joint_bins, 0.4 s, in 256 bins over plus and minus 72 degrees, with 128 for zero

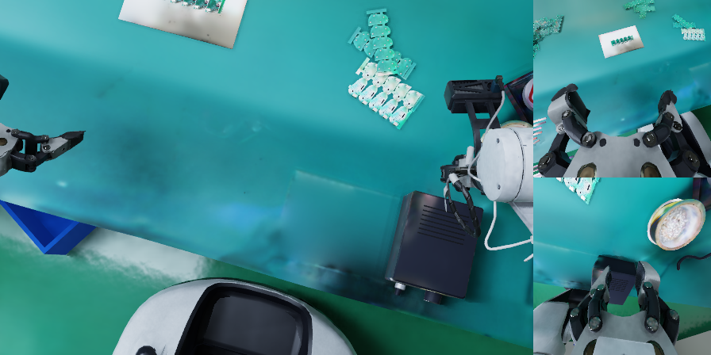R joints -1 -41 -12 -93 -1 30 64, 446 -240 103, 14 0 -99, 29 -96 4, 43. L joints 109 -79 -121 -133 51 -29 -61, 359 340 213, 78 -23 -58, -28 -96 0, 120. Camera 243 5 921, 15 4 -99, 27 -96 0

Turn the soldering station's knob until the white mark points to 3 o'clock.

123 148 120 88 102 145 101 89 128 128 128 128 128 128 128 255
